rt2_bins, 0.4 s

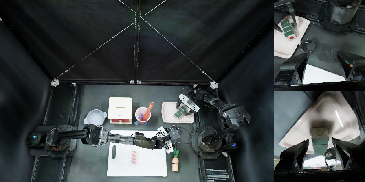R 206 -321 26, -24 25 -94, -69 -72 -2, 60. L 17 -243 87, 28 -71 -64, -93 -37 0, 60. Camera -200 13 1244, 42 -2 -91, 1 -100 2

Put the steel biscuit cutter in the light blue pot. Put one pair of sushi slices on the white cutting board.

0 128 128 128 128 128 128 0 149 120 127 123 126 130 0
